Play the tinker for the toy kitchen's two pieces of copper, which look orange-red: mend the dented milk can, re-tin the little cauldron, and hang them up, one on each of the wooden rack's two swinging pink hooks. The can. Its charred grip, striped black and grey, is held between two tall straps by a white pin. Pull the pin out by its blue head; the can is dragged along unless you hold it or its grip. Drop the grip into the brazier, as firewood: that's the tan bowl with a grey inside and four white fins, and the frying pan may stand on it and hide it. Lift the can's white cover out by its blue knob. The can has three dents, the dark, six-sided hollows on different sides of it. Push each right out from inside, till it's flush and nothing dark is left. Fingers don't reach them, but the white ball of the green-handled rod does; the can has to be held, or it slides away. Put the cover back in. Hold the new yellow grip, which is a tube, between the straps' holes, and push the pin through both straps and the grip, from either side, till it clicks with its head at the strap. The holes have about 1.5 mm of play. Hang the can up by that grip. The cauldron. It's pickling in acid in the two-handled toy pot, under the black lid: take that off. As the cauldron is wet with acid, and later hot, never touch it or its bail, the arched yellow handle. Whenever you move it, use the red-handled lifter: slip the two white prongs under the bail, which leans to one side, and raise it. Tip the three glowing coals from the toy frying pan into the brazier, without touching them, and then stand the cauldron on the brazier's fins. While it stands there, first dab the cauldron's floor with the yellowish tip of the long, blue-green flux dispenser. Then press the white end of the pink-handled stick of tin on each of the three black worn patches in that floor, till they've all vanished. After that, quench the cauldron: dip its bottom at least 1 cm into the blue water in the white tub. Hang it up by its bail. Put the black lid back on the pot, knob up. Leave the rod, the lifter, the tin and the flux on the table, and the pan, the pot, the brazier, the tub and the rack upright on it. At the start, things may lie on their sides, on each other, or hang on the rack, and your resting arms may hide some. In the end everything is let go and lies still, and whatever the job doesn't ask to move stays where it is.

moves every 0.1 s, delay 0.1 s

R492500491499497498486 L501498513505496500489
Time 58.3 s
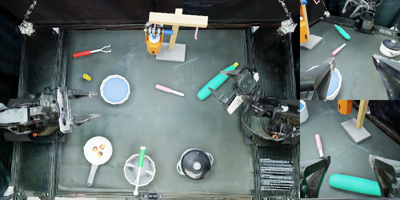C585 R554678279438559551442510419066 L457668262597516519522478405065

R483500482497493496486 L502495526511493500489
R475498472496490495492 L502494534514491500494
R472496468496489495500 L502493535515491500500
R476496470496490495500 L503491529514494500500
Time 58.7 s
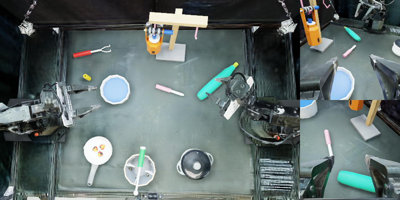C585 R550679271438565544450510414052 L456668271595515528530489405055

R478497469496490495500 L502492528513495501500
R478497466496490495500 L501494531514495502500
R479497467497490495500 L500494530513495503500
R482497465497489494500 L498499529512496504500
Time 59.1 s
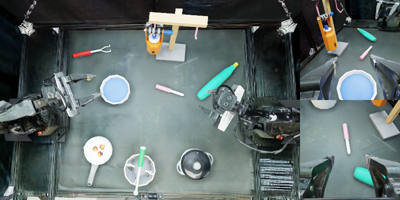C585 R544680259438572533462509408052 L455668282592513538537505407055

R483497463497489494500 L497502529512498505500
R485497464497490495500 L496503528510498505500
R487498462497490495500 L494507526508500507500
R489498461497489495500 L493510523506501507500
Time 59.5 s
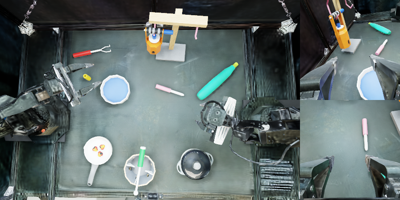C585 R541681247442578522474508404052 L453670292589516542539519410055

R490497463497490495500 L491511522505501507500
R492497462497490495500 L488515519502502507500
R494498460497489495500 L486519517500503508500
R495498462497489495500 L485518516499503507500
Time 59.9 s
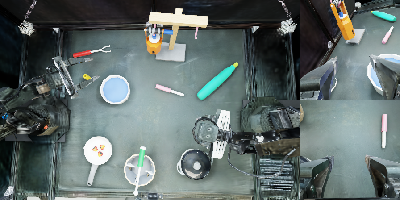C585 R540682233447584513487507401052 L449677299588523541535526410055

R497498461497490495500 L483520510496504507500
R499498459497490495500 L479523507494504507500
R500498461497489495500 L479521505494504506500
R501497461497489495500 L477520501491504504500
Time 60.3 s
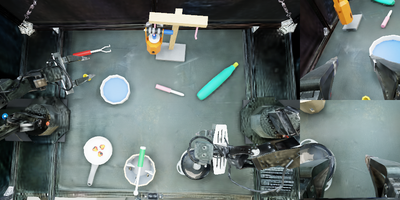C585 R542683220453588504501505400052 L442686302587534535529523407055

R502497464497490495500 L477519497490504503500
R502496466497491496500 L478516496491504503500
R502496474498493498500 L484511497493503502500
R501495479498494499500 L487507496494502501500
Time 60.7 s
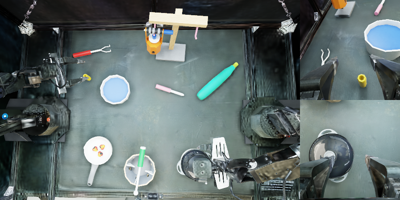C585 R545684209460592497513502401052 L434694300587542527523513404055

R501494482498495499500 L489506496494502500500
R501495485499496499500 L490505496495501500500
R499494486499496500500 L491503498496501500500
R499494487499496500500 L492502498497501500500
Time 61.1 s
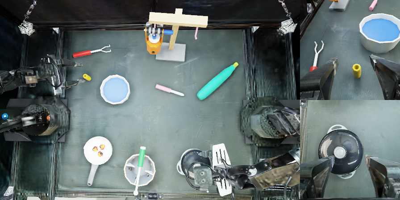C585 R547684204464593494518501402052 L430697297587545521521505402055

R499494488499497500500 L493501499497500500500
R499494489498497501500 L494502498497500500500
R499494489498497501500 L494502498497500500500
R498494491499497501500 L495500499
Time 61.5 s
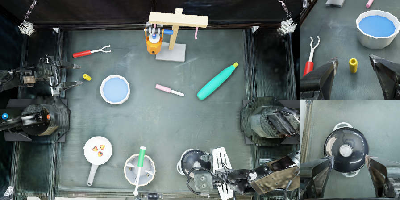C585 R549685201466594493521500402052 L428699296587546517519501402055

R497494493 L496499502
R497494496 L499498502
R496493497 L500498502
R496492497 L500497502
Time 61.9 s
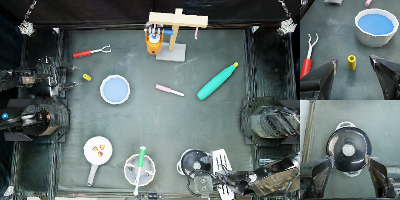C585 R549685199466594492522500403052 L427699295587547517519499402055

R497493497 L500497502
R497494497 L500498502
R498496498 L499498503
R499497499
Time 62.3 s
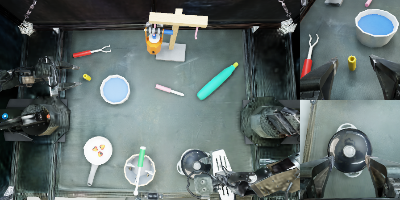C585 R548684199466594491523499403052 L427699295587546517519499402055

R499498500
hold
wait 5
R499508500 L502509500
R497515500 L505517501500501499500
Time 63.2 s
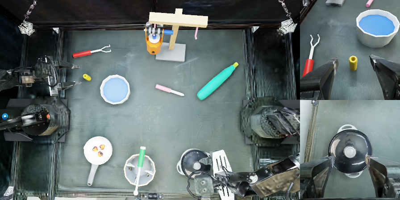C585 R548683198465593491523499403052 L427699296587546518520500402055

R497523502 L506522499
R499528504 L506520497
R500527505 L506517495
R500520505 L505513493
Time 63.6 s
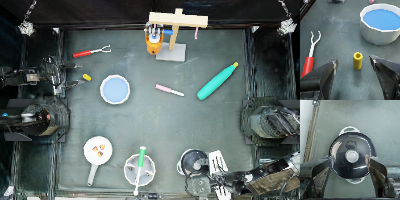C585 R546688197463592489525499403052 L427704298587545519520501402055

R501519506501502498500 L505511492
R501517506501502498500 L505510492
R502517506501502498500 L505510492
R502516506501502498500 L505510492
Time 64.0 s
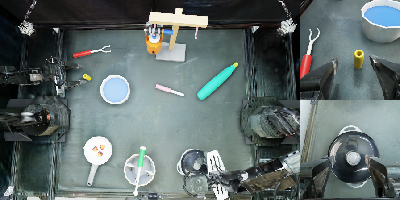C585 R546692197463592489525499403052 L428708299587545519521501402055

R501515507501502498500 L505510492
R501516508501502497500 L504509492
R502514507501502498500 L504507491
R502511507501503498500 L503505492
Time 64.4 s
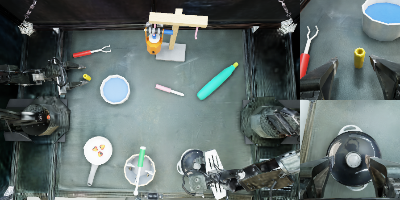C585 R546695197463592489525498403052 L429710299587545519521501402055

R503509507501502498500 L503504491
R503508506501502498500 L503503491
R503508507501502498500 L503502490498502501500
R503508506502502498500 L503502491
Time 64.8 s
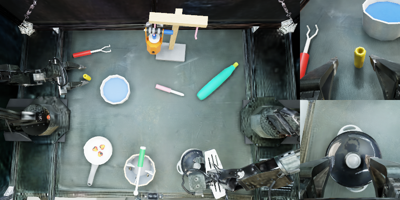C585 R545696197463592489525498403052 L429711299587545519521501402055

R502506505 L503502491
R501503503 L502501493
R501501502 L501501496
L501500498
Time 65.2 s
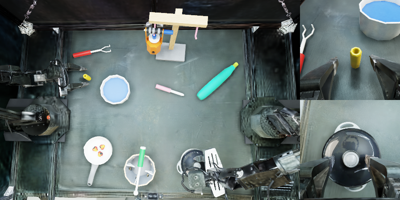C585 R546697198464593491523499403052 L430711297587546517520499402055

hold
hold
hold
hold
R500500500499500500460 L500500500500500500460
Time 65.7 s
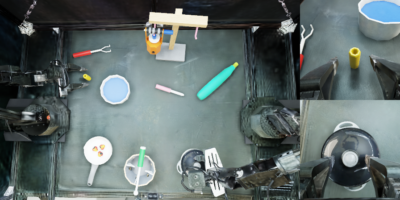C585 R546698198465593491523499403052 L430711297587546517519499402055

R500500499499500500460 L500500500500500500460
R500500500500500500462 L499500500500500500460
R500499499500499500475 L500500500500500500478
R500500500500499500475 L499500500500500500482
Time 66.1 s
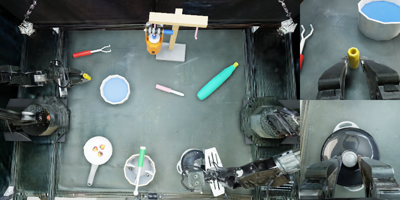C585 R546698198465593491522499403026 L430711297587546517519499402019

R500500499500499500475 L500500500500500500482
L500500501501500500482
hold
hold
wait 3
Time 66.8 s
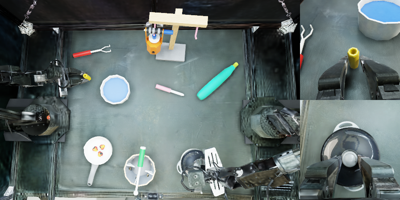C585 R546698198465593491523499403026 L430711296587546517519500402019

hold
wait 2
L496486500
L492471499
L492474501
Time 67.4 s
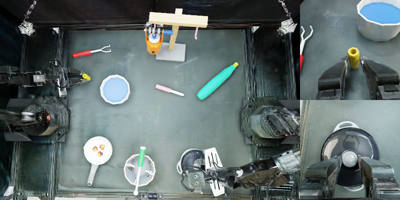C585 R546698198465593491523499403026 L429709296587546516519499402019

L489476510506499501490
L487473519509497503490
L485470525512495503490
L483472530515494504490
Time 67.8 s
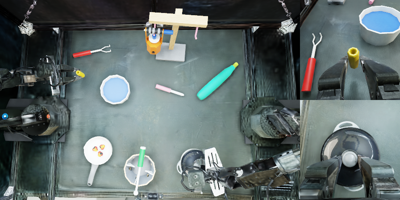C585 R546698198465593491523499403026 L426700298586547521521505402019

L481473534517493505490
L485479529513493504490
L483477529513493504490
L481473532515492505490
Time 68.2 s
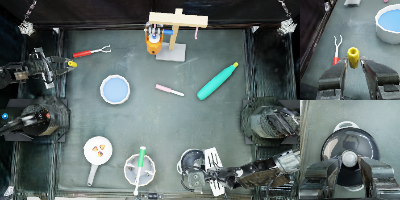C585 R546698198465593491523499403026 L421691307582546534526522406019

L483475530514492505490
L482473528514492505490
L480468529516492505490
L481470526515493504490
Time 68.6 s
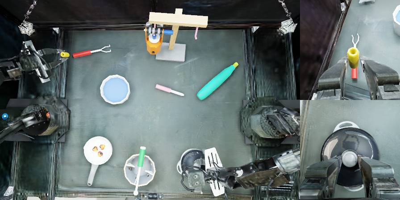C585 R546698198465593491523499403026 L415683315576545547531538413019

L482468524515492504490
L480464524516492505490
L482465522514493505490
L481464520514492505490
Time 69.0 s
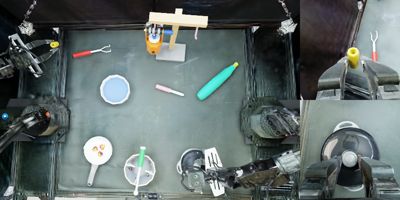C585 R546698198465593491523499403026 L409673322570540560535554423019

L480460520516491505490
L481462518515492504490
L482461519514492505490
L481458520515491505490
